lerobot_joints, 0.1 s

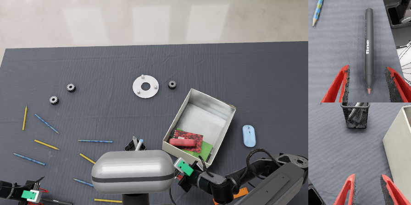R joints 8 121 -5 -68 -86 61, 207 -151 177, 43 48 -76, 75 -66 1, 30. L joints 3 84 -61 -25 47 104, 153 423 56, -13 -56 -82, -97 23 0, 40. Camera 27 -46 1208, 43 -2 -90, -5 -100 0
{"right_j1.pos": 8.2, "right_j2.pos": 121.4, "right_j3.pos": -4.7, "right_j4.pos": -67.8, "right_j5.pos": -86.4, "right_j6.pos": 61.0, "right_grip.pos": 33, "left_j1.pos": 2.9, "left_j2.pos": 84.3, "left_j3.pos": -60.9, "left_j4.pos": -25.1, "left_j5.pos": 47.3, "left_j6.pos": 103.7, "left_grip.pos": 44}

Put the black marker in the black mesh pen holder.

{"right_j1.pos": 8.2, "right_j2.pos": 121.4, "right_j3.pos": -4.7, "right_j4.pos": -67.8, "right_j5.pos": -86.4, "right_j6.pos": 61.0, "right_grip.pos": 34, "left_j1.pos": 2.9, "left_j2.pos": 84.3, "left_j3.pos": -60.9, "left_j4.pos": -25.1, "left_j5.pos": 47.3, "left_j6.pos": 103.7, "left_grip.pos": 46}
